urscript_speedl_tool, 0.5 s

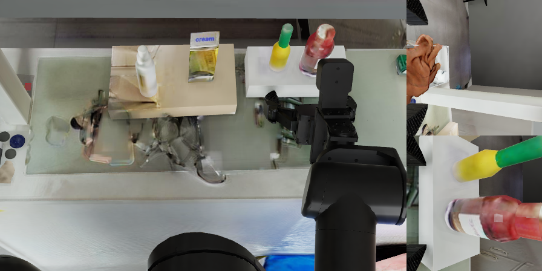R 212 844 456, -3 64 77, 100 1 3, 105. L -440 693 247, 13 27 95, 99 -1 -13, 105. Camera 857, 3 92 40, 100 -3 0

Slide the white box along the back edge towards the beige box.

speedl(in_tool([0.011, 0.000, 0.014, 0.00, 0.00, 0.00]), a=5) # right
rq_move(0) # right
speedl(in_tool([0.000, 0.000, 0.000, 0.00, 0.00, 0.00]), a=5) # left
rq_move(0) # left
